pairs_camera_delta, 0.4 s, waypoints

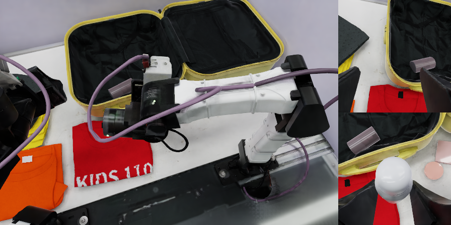R -48 -34 611, -8 -52 85, 99 5 12, 43. L -323 -59 556, -22 -70 68, 93 -37 -9, 91. Camera 719, -1 -49 -87

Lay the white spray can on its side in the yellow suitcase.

R: position x=-41 y=-47 z=+3 rotation rx=-18.1 ry=-7.4 rz=+6.2 grip=-19 | L: position x=+0 y=+0 z=+0
